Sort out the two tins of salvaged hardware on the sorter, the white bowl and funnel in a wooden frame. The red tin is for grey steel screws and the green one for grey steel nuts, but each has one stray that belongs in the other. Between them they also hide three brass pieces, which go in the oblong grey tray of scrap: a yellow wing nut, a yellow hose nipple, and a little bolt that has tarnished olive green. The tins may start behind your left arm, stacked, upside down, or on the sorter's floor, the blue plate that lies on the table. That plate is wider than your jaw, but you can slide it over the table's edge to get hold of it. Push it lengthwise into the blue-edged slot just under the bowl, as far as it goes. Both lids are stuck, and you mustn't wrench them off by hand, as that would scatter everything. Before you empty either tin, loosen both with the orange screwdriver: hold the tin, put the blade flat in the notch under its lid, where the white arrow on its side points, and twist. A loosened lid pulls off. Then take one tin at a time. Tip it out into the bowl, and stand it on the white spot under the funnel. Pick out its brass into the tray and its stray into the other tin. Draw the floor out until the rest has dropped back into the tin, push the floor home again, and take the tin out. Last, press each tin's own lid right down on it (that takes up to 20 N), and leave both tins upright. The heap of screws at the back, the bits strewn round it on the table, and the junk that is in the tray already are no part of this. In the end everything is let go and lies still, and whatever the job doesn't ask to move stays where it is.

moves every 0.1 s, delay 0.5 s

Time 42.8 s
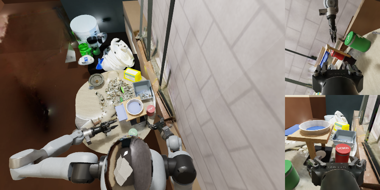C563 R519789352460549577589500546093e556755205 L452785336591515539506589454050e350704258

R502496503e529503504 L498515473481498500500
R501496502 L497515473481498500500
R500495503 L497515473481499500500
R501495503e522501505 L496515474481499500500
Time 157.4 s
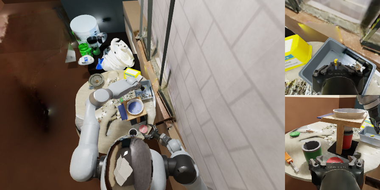C563 R503802333432547556564500577085e591745211 L505810430534587536573499432008e432694343

L501502500501501500510e496506499
L500501499500499499507
L500502499
L501502498
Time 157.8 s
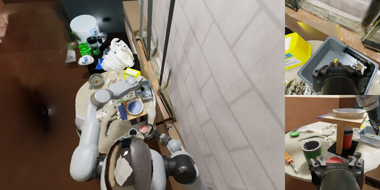C563 R503802333432547556564500577085e591745211 L505813430534587535574499432008e433696343

L501501499
hold
hold
hold
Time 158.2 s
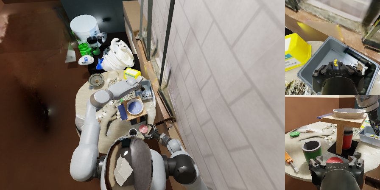C563 R503802333432547556564500577085e591745211 L505813430534586537573500432017e432698343

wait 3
R508478504501502501460 L492481491498499497500
R516455508503503503460 L484460482496498494500
R516452510504503502462 L481461484497498494507
R513462508502502501480 L488477481497500494507
R510465508502502502491 L490487478496500494505
R506468514502500501500 L482486480495498492500
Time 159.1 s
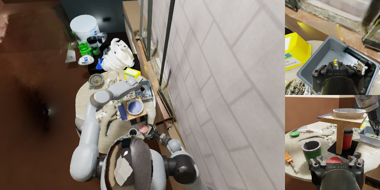C563 R503801333432547556564501577080e591744211 L505813429535586536574498432017e430696342

R501470519501497501500 L479487479494497490500
R501479515502498500500 L486494486496498494500
R496487519502496500500 L487494485497499494500
R489489525500493500500 L484490480496498490500
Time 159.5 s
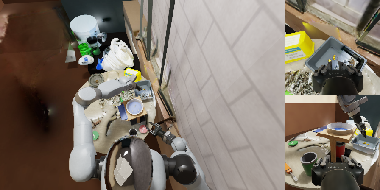C563 R509784337433543560567500574039e594741209 L497800423542584533575488435023e414687341

R489486533501492500500 L471491479494496489500
R488486532501491500500 L475490477494497489500
R493493519501495500500 L477489477494497490500
R499497508 L476490478494497490500
